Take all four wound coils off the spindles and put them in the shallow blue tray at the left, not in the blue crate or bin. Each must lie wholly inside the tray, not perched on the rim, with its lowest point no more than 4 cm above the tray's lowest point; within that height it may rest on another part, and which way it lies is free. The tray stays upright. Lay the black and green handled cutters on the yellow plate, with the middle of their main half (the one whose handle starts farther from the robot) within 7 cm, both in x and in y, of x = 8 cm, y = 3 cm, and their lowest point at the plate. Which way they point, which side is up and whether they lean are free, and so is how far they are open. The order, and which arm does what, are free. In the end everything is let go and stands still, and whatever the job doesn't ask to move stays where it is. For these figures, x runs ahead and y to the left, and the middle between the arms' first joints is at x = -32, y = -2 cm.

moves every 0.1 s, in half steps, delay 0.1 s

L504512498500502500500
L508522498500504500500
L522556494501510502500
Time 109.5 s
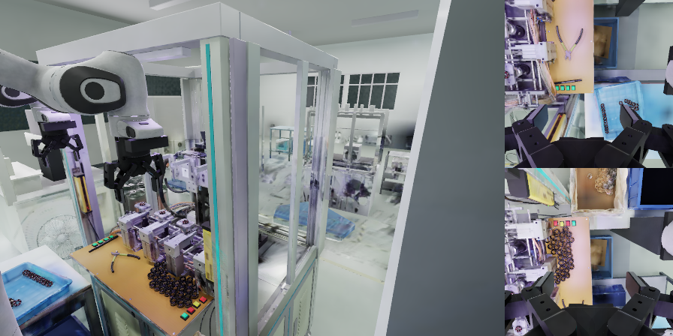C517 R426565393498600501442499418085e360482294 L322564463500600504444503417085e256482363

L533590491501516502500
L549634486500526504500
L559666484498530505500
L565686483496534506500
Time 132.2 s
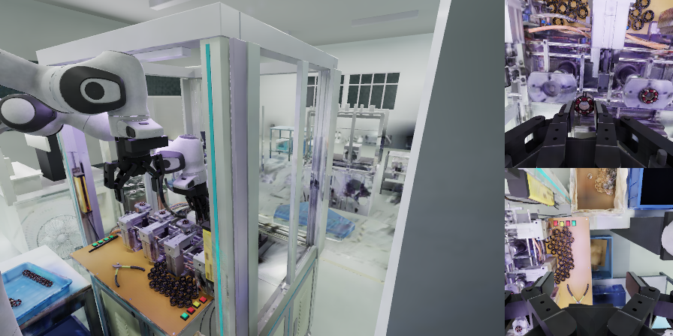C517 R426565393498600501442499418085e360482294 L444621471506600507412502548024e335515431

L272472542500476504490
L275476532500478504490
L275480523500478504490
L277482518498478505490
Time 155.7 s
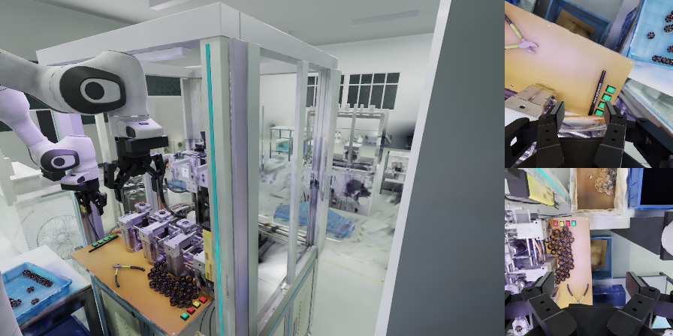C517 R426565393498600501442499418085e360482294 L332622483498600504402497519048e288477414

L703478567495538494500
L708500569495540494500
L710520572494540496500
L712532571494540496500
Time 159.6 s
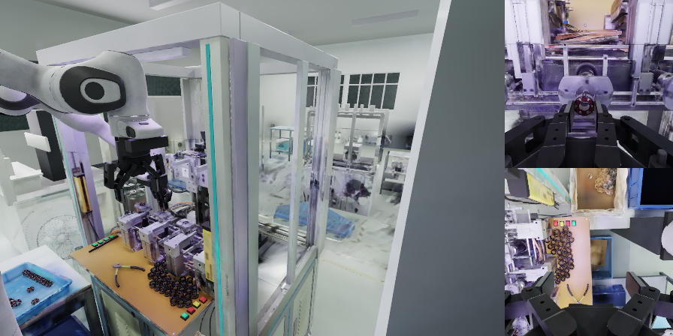C517 R426565393498600501442499418085e360482294 L395626505503600506416499554024e311502443

L483466482492500502490
L482478480492500502490
L482480480492502502490
L482480480492502502490
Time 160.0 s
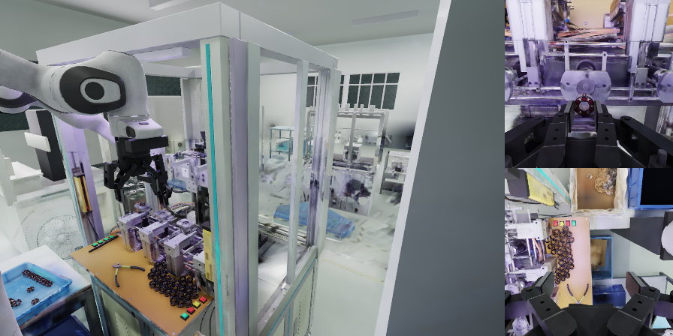C517 R426565393498600501442499418085e360482294 L395623505503600506415499553024e310500442

L483480482495502503490
L485482487
L487488491
L492494493
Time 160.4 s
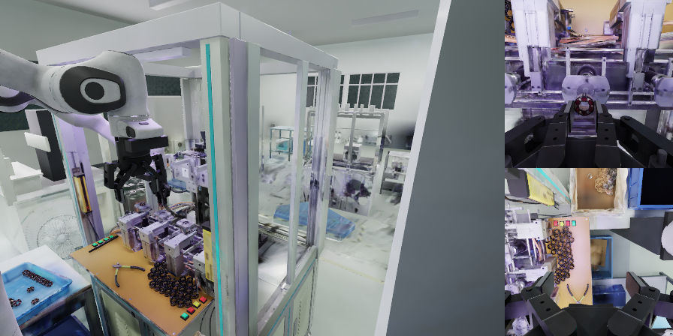C517 R426565393498600501442499418085e360482294 L393621504502600503415500553024e309499442

L496500495
L499504498
L501504502
L504504503
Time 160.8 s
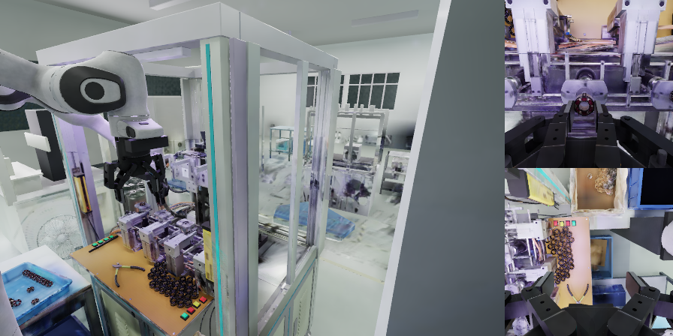C517 R426565393498600501442499418085e360482294 L392620502501600503416499554024e308498441

L504502505
L504502505
L504502505
L504502505
L504502505
L504502505
L492502502
L480500496499496498490
L444498484499490498490
L411494471499484498490
L366488454500476500490
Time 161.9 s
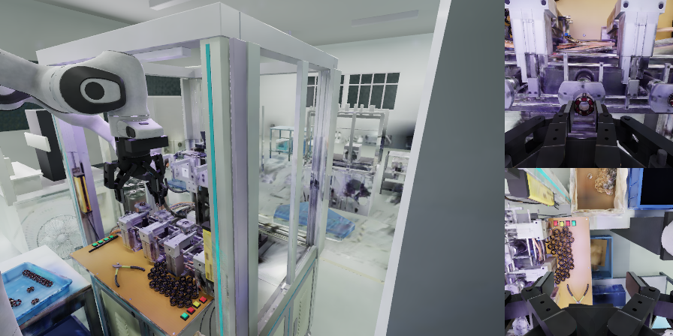C517 R426565393498600501442499418085e360482294 L390621502502600502414501552024e307496440

L333480439501472502490
L311476429501468502490
L301476423502464504490
L301488418502464504490
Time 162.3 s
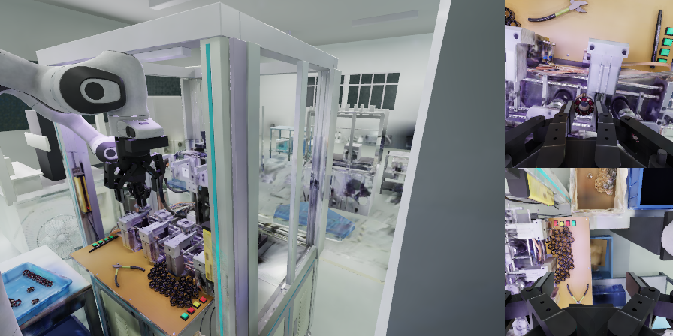C517 R426565393498600501442499418085e360482294 L369621497502600501408502540024e298488433

L305502417504466503490
L312522418503466501490
L317538420503466501490
L323556423503468501490
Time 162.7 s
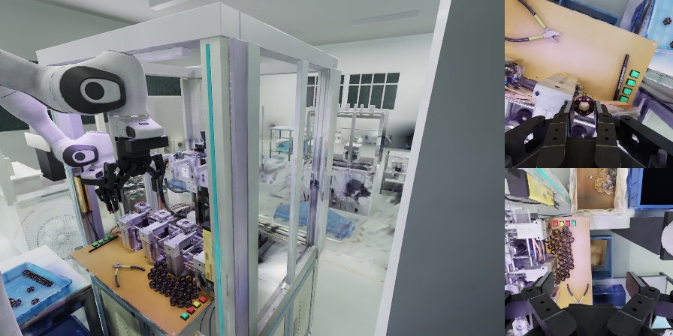C517 R426565393498600501442499418085e360482294 L341622487501600500403501523024e290480421

L331566426501468502490
L338574432501468502490
L343580437501468502490
L345586446501468502490
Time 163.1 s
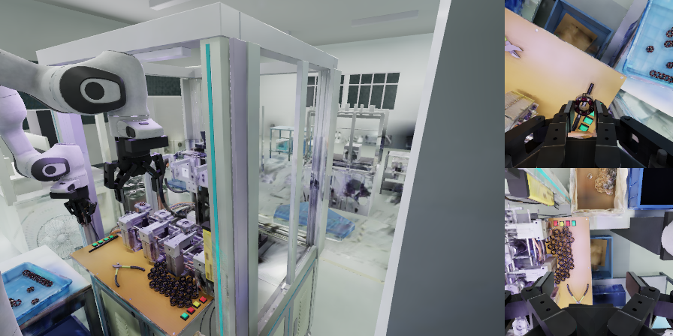C517 R426565393498600501442499418085e360482294 L315633477500600500400500506024e285479420

L347598456500466500490
L352610467497466499490
L357622476497468499490
L361630490496472500490
